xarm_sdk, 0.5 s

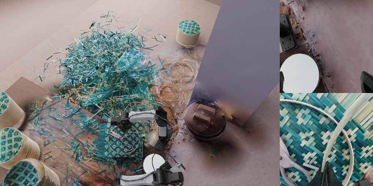R 283 -119 196, 10 -15 -98, -30 -95 11, 3. L -165 32 326, -11 -61 -79, -91 38 -16, 98. Camera -146 426 1751, 27 -47 -84, -87 -49 0
right.set_servo_cartesian([283.5, -119.4, 195.9, 173.5, -8.2, -16.4])
right.set_gripper_position(27)
left.set_servo_cartesian([-165.4, 31.7, 325.5, -168.6, -36.5, -119.4])
left.set_gripper_position(845)

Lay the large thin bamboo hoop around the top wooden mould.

right.set_servo_cartesian([167.9, 5.9, 193.2, 178.3, -4.6, 15.4])
right.set_gripper_position(0)
left.set_servo_cartesian([-184.6, 49.9, 495.8, -224.1, -63.2, -81.2])
left.set_gripper_position(848)
